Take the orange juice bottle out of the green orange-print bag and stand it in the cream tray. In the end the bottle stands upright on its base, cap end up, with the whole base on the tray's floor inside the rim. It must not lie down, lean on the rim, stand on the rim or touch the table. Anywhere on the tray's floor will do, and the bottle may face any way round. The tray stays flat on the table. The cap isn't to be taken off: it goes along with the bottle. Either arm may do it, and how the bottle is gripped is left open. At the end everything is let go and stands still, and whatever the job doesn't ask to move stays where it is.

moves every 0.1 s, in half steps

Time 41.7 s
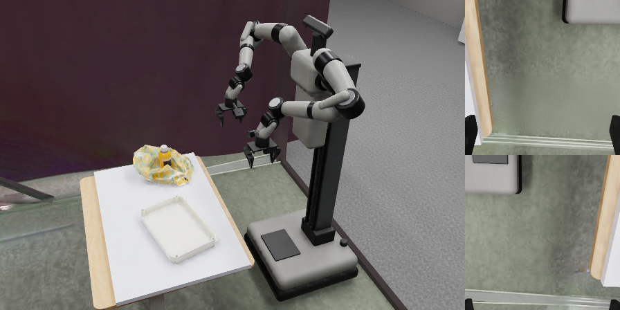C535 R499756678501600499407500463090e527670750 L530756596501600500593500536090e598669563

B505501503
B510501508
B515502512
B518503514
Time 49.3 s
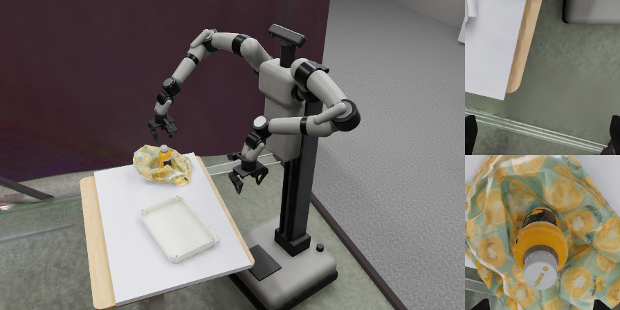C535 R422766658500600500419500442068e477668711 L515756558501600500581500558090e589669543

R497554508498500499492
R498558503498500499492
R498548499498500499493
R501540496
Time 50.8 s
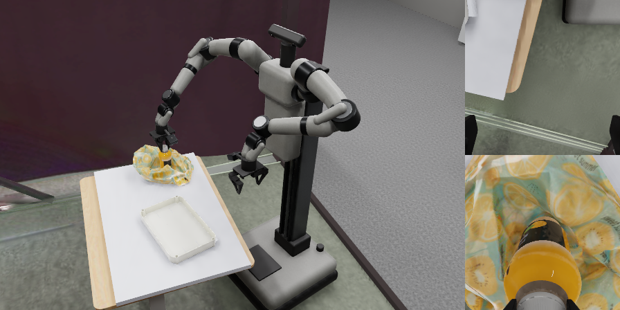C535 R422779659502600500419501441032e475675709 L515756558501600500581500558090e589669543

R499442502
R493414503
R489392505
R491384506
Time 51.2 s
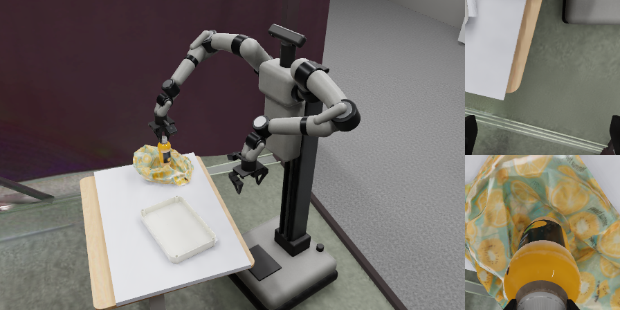C535 R422765659502600500419501441032e477667711 L515756558501600500581500558090e589669543

R494398505
R495414504
R496450502
R499476502
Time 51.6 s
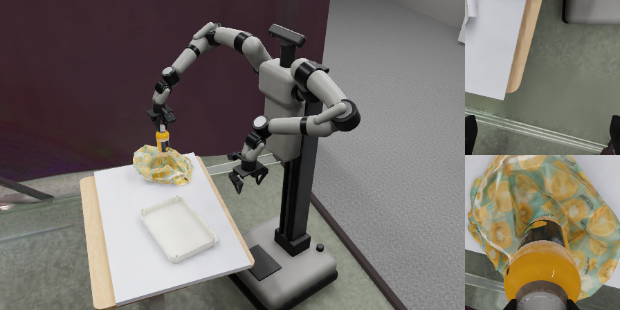C535 R421753659501600500419500441032e481661714 L515756558501600500581500558090e589669543

R500490503
R500492503
R500492503
R500490503
R499492502
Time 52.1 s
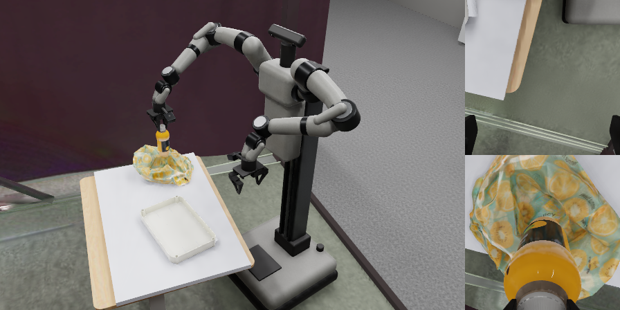C535 R421752660501600500419501442032e481660714 L515756558501600500581500558090e589669543

R498494499
R500496497
hold
hold
hold
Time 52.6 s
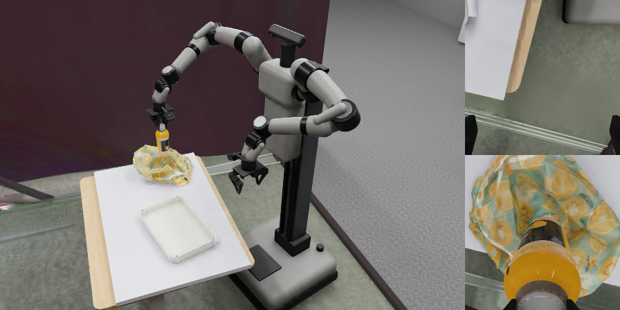C535 R421751659501600500419501442032e481660714 L515756558501600500581500558090e589669543

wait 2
R504500483
R508498464
R511496439
R513498419
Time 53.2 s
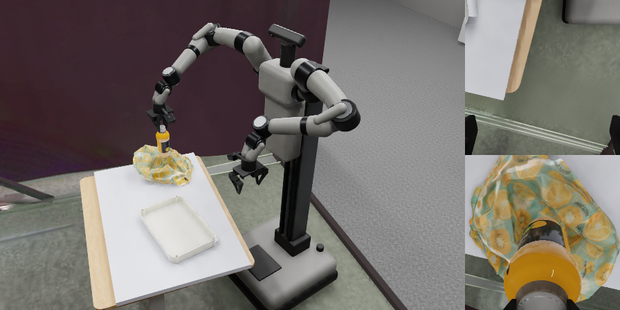C535 R422751653501600500418501443032e479661712 L515756558501600500581500558090e589669543

R511498432
R511500435
R511500432
R512500420
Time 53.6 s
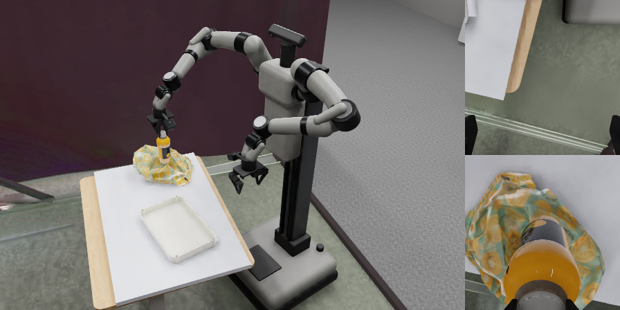C535 R425750641502600500418501443031e475665707 L515756558501600500581500558090e590669543

R516502411
R514504414
R514506417
R512508420
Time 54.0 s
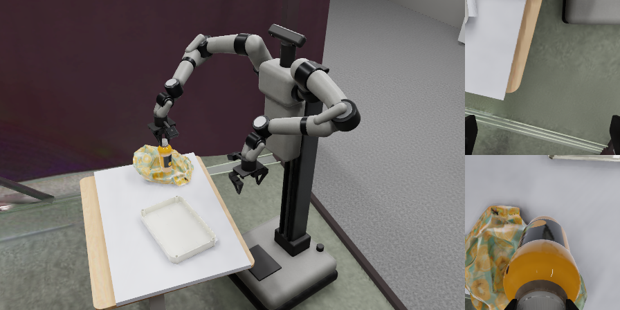C535 R428751626502600500418501442031e470670698 L515756558501600500581500558090e590669543

R509510421
R512512420
R513514419500498503490
R513516419
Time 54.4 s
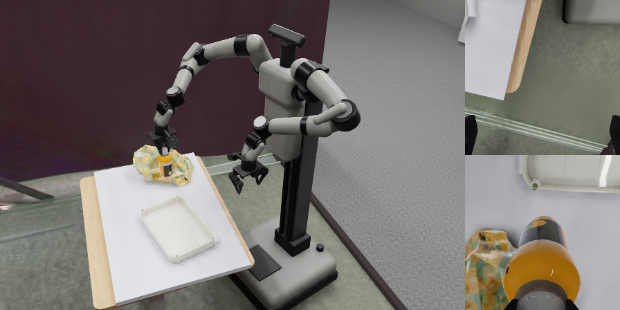C535 R430753611501600500418501443031e466676688 L515756558501600500581500558090e590669543

R515518420
R518522422
R518524422
R521524422
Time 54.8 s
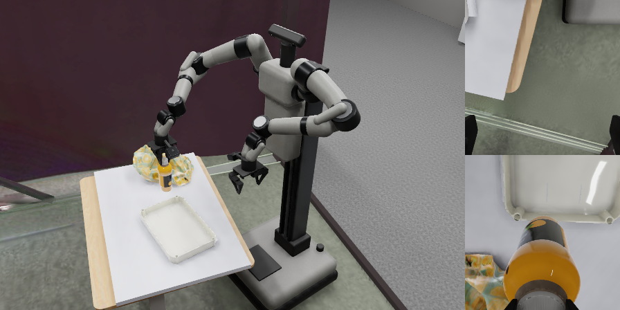C535 R432756597500600500418500443031e464681675 L515756558501600500581500558090e589669543

R522526423
R522528423
R522528423
R519538428
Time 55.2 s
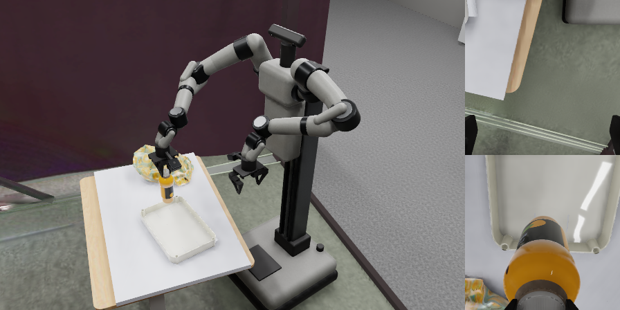C535 R434760583500600500418500442031e465686662 L515756558501600500581500558090e590669543

R518546432
R517552444
R516534463
R513530475
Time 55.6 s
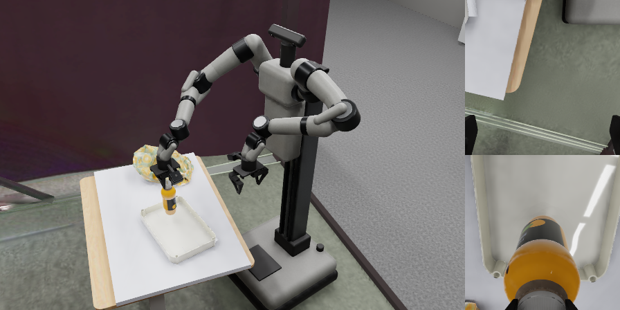C535 R436768576501600501418502443030e467691653 L515756558501600500581500558090e590669543

R503532482
R503538485
R506536487
R509528487
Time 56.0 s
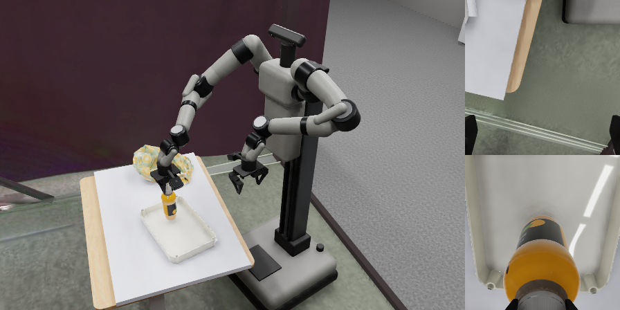C535 R436773574501600501418502443030e468694651 L515756558501600500581500558090e590669543

R505518486
R504516488
R504518491
R505518493
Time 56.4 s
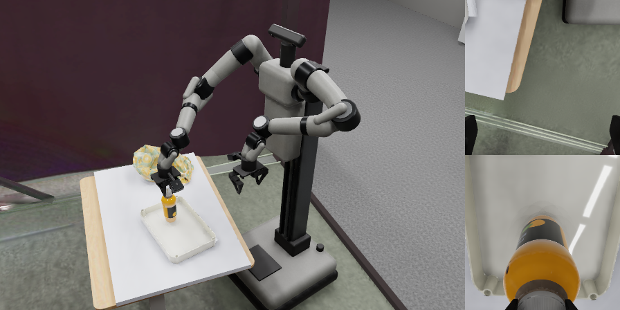C535 R437776574501600501418502443030e469696650 L515756558501600500581500558090e590669543

R505516493
R504514491
R504512491
R504508491
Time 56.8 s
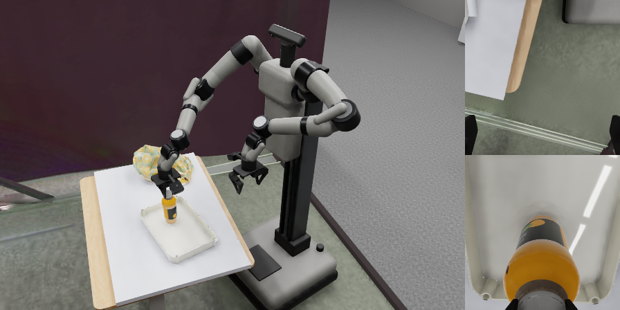C535 R437778574501600501418502443030e469697649 L515756558501600500581500558090e590669543

R503506492
R503504492
R503504492
R505504493
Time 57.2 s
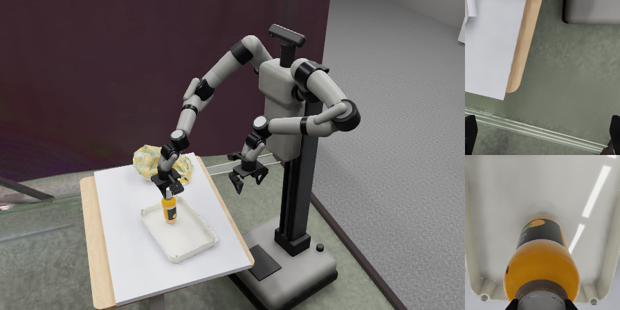C535 R437778573501600501418501442030e470697649 L515756558501600500581500558090e590669543

R505504493
R502504497
hold
hold
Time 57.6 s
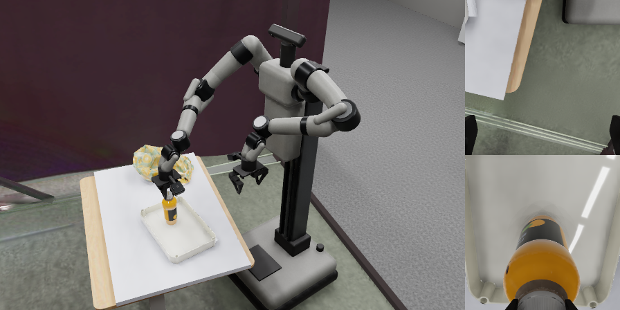C535 R437778573501600500419501442030e470697649 L515756558501600500581500558090e590669543

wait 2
R502500501499500502523
R502500501499500502523
R500500503500500500521
R497506508
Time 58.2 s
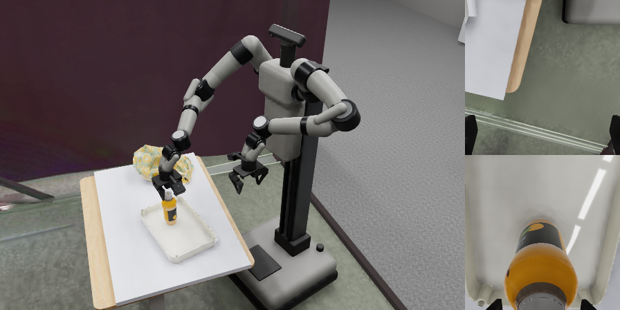C535 R437777571500600499419499441051e470697649 L515756558501600500581500558090e590669543

R498504506
R499502504
hold
R499490504
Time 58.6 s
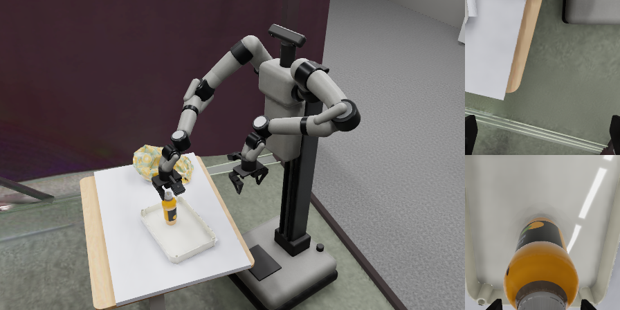C535 R437778572500600499419499442051e470697649 L515756558501600500581500558090e590669543

R499478504
R503454502500500500511
R507438500500498500511
R509428504500498500514
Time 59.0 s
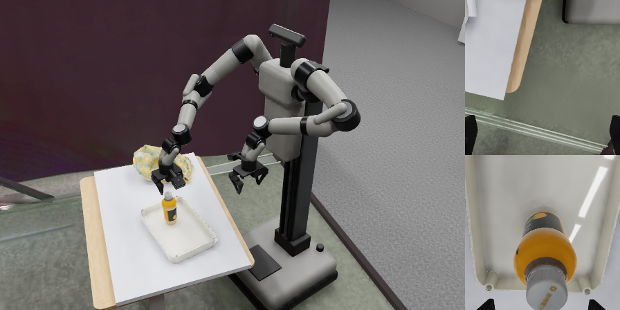C535 R438769573499600500419499441063e468693651 L515756558501600500581500558090e590669543

R509424509500500500509
R509434511500502500510
R509446511500500500506
R509474509
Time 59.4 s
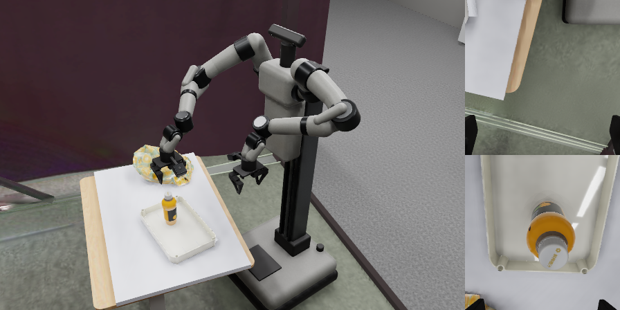C535 R439757574499600499419499441074e466686655 L515756558501600500581500558090e590669543

R504492505
R503502502
R504502501
R504502501
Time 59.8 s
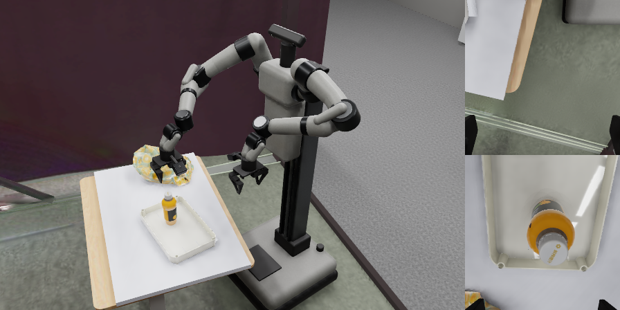C535 R439756574498600499419498441074e466685655 L515756558501600500581500558090e590669543

R504502501
R504502501
hold
hold
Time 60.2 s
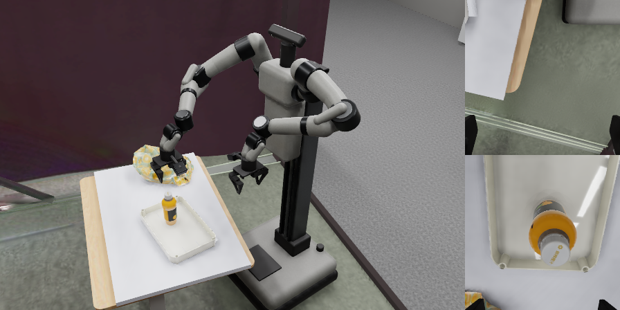C535 R440757574499600500419499441074e466685655 L515756558501600500581500558090e590669543

hold
hold
hold
hold
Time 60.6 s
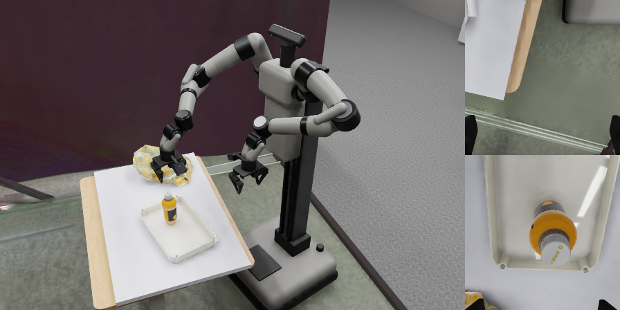C535 R440757575499600500419499441074e466685655 L515756558501600500581500558090e590669543

hold
hold
hold
hold
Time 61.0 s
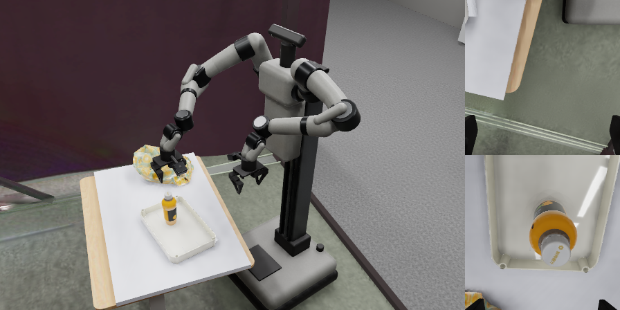C535 R440757574499600500419499441074e466685655 L515756558501600500581500558090e590669543

done
